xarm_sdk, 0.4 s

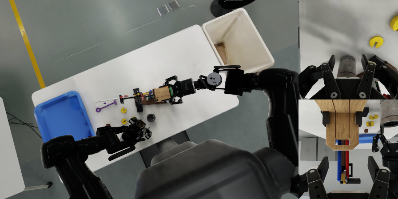R 328 -51 161, 13 89 -45, -99 14 0, 68. L 205 92 46, 9 -26 -96, 88 47 -5, 64. Camera 235 51 926, 11 -4 -99, -33 -94 0
right.set_servo_cartesian([327.7, -51.1, 161.2, -179.9, 63.5, -98.1])
right.set_gripper_position(655)
left.set_servo_cartesian([205.1, 92.3, 46.5, -177.0, 15.7, 119.2])
left.set_gripper_position(616)

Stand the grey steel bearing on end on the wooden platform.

right.set_servo_cartesian([268.8, -21.8, 175.4, -179.0, 47.9, -93.1])
left.set_servo_cartesian([201.8, 138.0, 92.6, -177.1, 15.7, 119.0])
left.set_gripper_position(620)
